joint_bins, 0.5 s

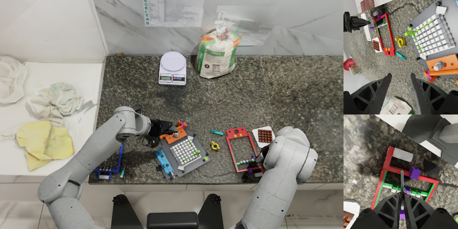R joints 33 -67 -115 -84 -60 -4 -44, 378 -414 69, 2 18 -98, -50 86 15, 3. L joints 32 -50 -35 -98 23 -39 -55, 464 -24 226, 18 -71 -68, 7 70 -71, 35. Camera 8 12 1236, 47 -2 -88, -2 -100 2

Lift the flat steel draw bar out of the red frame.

137 121 139 120 142 112 120 0 128 128 128 128 128 128 128 108
